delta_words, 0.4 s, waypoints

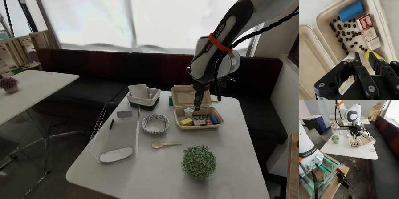R 219 474 615, 1 100 3, -43 3 -90, 26. Camera 580, -3 56 83, 100 6 0

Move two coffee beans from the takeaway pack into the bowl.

R right 5 down 26 away 16 tipnear 2 open 1
